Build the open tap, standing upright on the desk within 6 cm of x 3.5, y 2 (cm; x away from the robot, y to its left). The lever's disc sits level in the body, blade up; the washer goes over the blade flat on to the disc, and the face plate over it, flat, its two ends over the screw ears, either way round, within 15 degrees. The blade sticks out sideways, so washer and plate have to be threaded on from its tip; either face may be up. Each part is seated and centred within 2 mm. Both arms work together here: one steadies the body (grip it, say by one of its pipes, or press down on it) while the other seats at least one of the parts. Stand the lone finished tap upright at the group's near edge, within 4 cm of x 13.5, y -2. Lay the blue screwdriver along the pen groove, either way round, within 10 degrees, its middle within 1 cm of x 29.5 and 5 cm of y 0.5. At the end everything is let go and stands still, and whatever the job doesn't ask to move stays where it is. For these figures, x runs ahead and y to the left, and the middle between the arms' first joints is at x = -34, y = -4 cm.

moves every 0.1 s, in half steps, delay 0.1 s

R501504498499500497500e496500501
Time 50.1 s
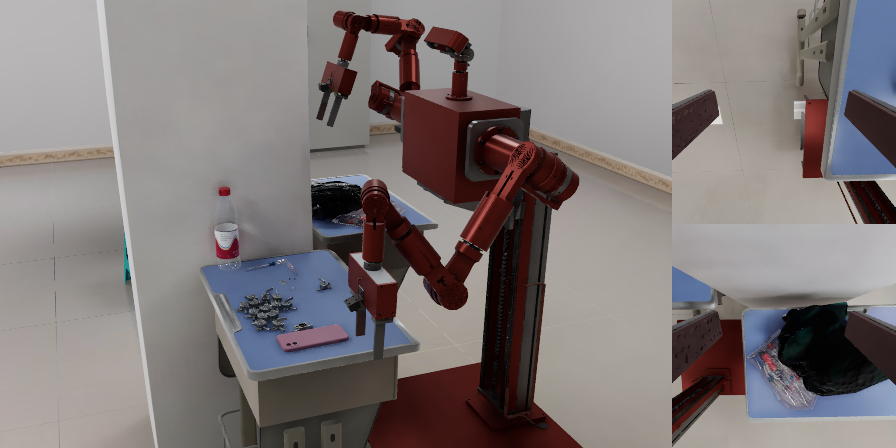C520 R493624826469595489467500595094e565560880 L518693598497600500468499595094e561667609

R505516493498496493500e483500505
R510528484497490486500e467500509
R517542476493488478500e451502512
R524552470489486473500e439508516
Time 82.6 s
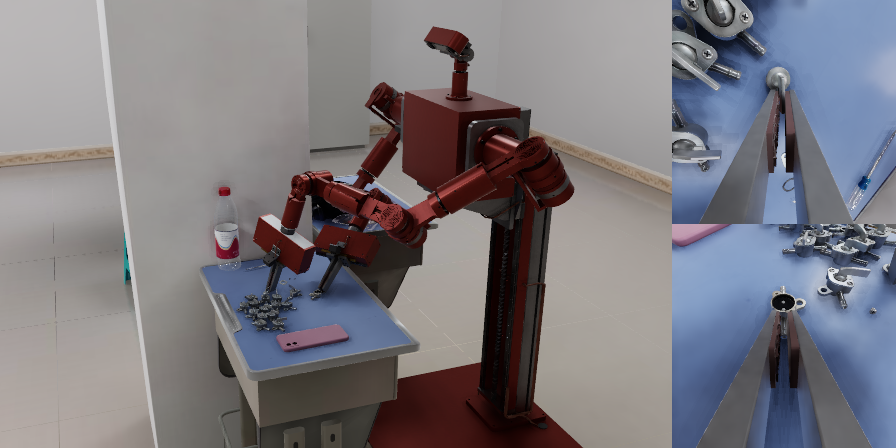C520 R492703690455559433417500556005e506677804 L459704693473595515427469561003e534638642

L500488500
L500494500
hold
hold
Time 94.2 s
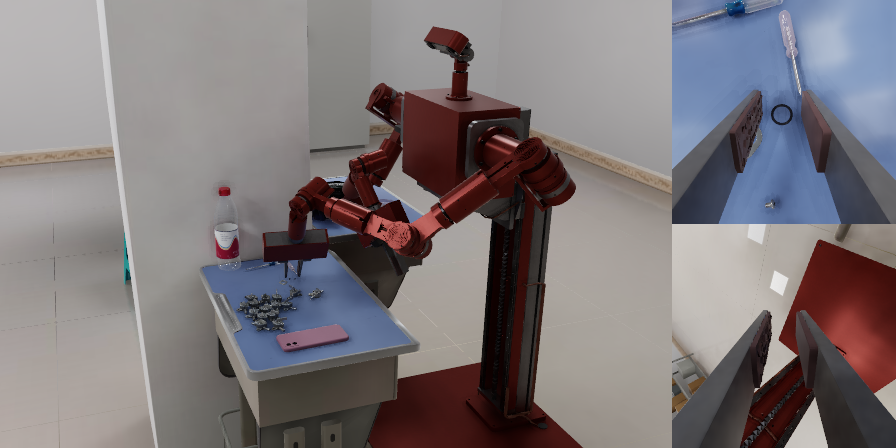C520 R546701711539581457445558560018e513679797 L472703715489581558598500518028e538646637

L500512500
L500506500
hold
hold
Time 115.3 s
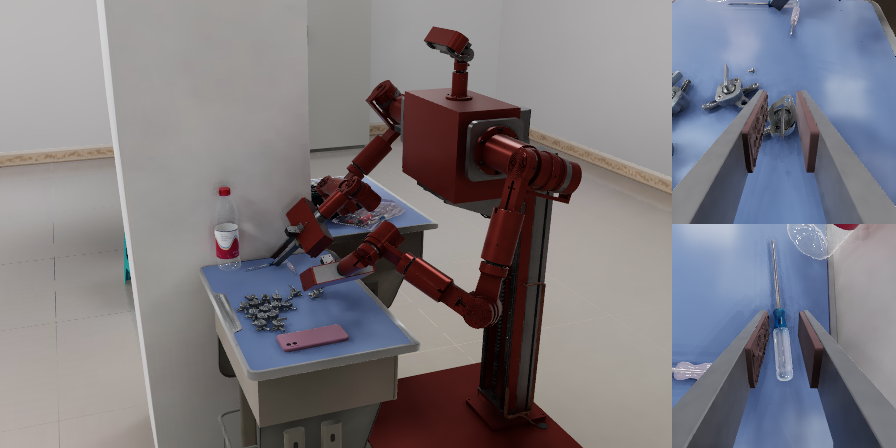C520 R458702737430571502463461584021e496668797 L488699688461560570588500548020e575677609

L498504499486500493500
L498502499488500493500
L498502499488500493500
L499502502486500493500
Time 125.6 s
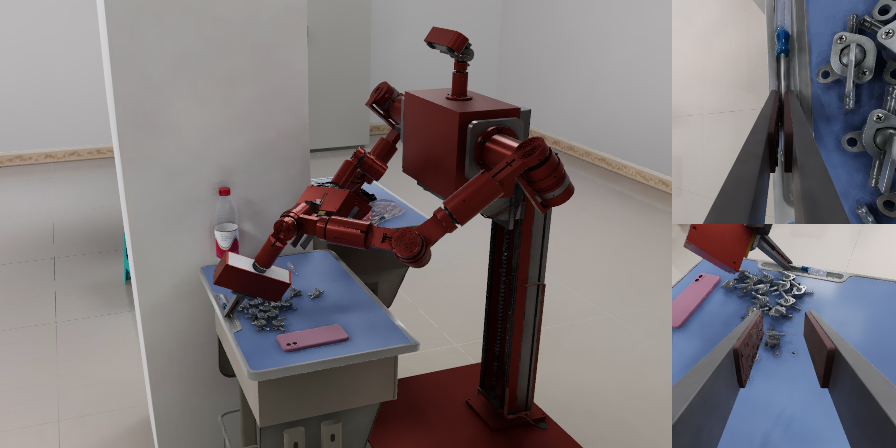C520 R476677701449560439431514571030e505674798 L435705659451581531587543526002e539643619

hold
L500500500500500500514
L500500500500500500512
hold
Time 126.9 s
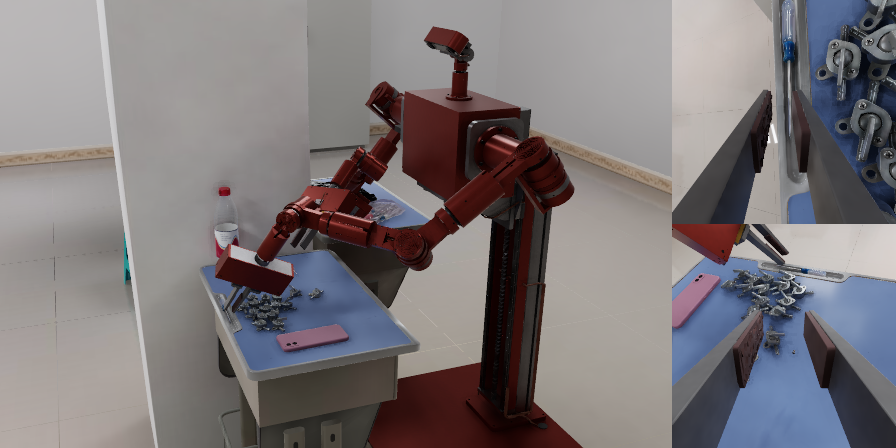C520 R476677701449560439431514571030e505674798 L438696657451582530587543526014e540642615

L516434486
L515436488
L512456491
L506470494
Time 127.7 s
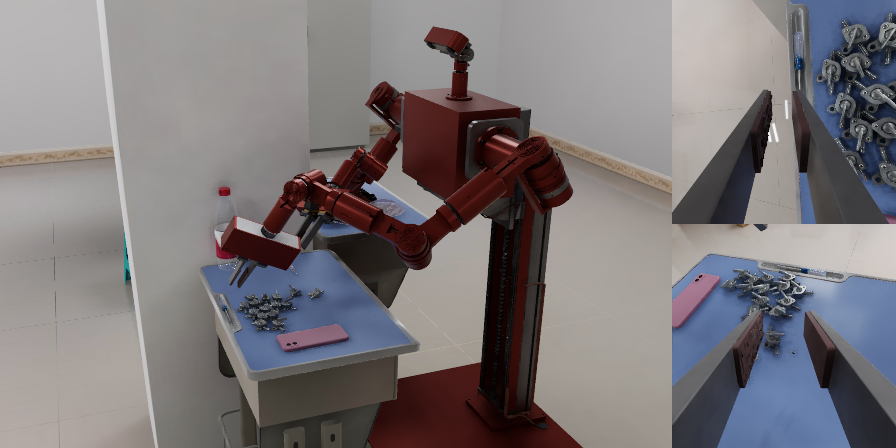C520 R476677701449561439431514571030e505674798 L441682655451582530587543526014e540638609

hold
hold
hold
hold
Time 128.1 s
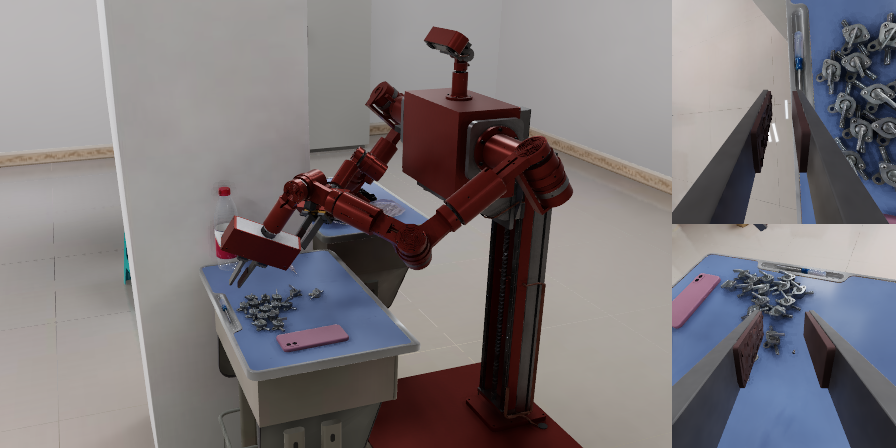C520 R476677701449561439431514571030e505674798 L441682655451582530587543526014e540638609

hold
hold
hold
hold
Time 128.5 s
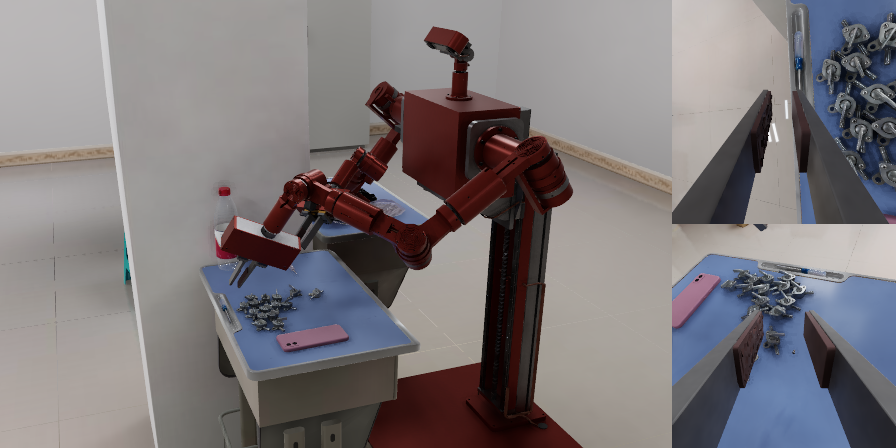C520 R476677701449561439431514571030e505674798 L441682655451582530587543526014e540638609

hold
hold
hold
hold
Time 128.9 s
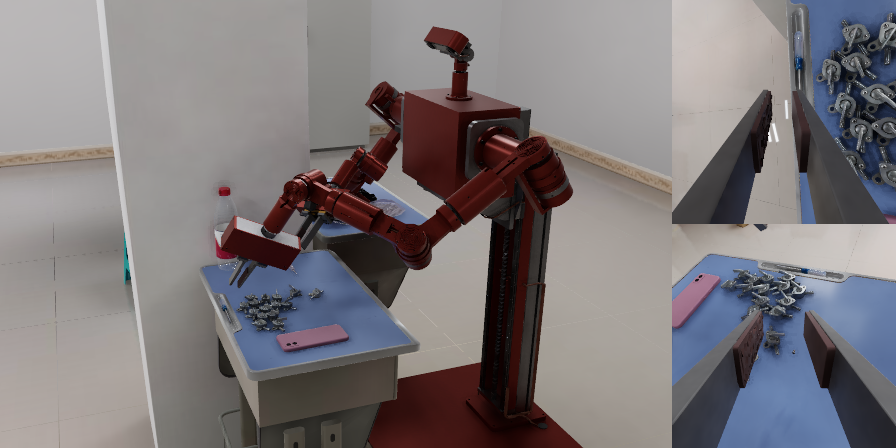C520 R476677701449561439431514571030e505675798 L441682655451582530587543526014e540638609

done
